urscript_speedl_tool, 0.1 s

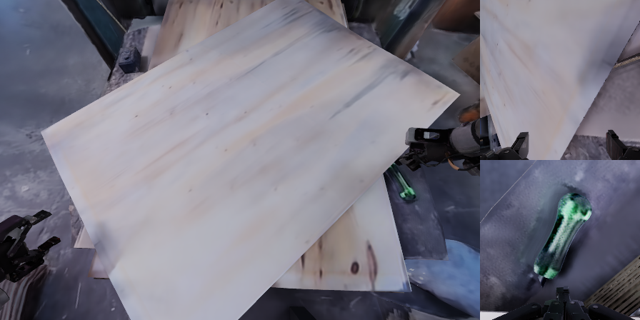R 503 576 238, -11 98 13, -76 0 -65, 0. L -478 507 37, 24 65 72, -20 76 -61, 87. Camera 665, -1 92 39, 100 1 0

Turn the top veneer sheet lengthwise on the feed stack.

speedl(in_tool([0.000, 0.000, 0.000, 0.00, 0.00, 0.00]), a=5) # right
rq_move(255) # right
speedl(in_tool([-0.004, -0.005, -0.008, 0.00, 0.00, 0.00]), a=5) # left
rq_move(1) # left
